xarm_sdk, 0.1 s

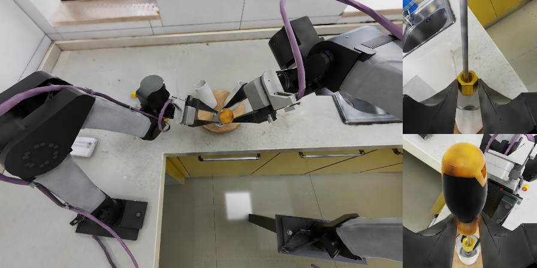R 238 -8 227, -36 87 -32, 76 48 43, 24. L 295 2 125, -12 -99 -1, -88 11 -47, 25. Camera 47 9 555, 40 8 -91, 10 -99 -5
right.set_servo_cartesian([238.5, -8.0, 226.7, 127.0, -57.3, 170.3])
right.set_gripper_position(238)
left.set_servo_cartesian([294.7, 1.6, 125.3, -91.7, -61.9, 174.8])
left.set_gripper_position(240)

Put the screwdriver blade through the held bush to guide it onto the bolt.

right.set_servo_cartesian([241.3, -7.9, 217.6, 127.4, -57.6, 169.6])
right.set_gripper_position(0)
left.set_servo_cartesian([293.8, 1.5, 127.0, -91.5, -61.4, 174.5])
left.set_gripper_position(0)
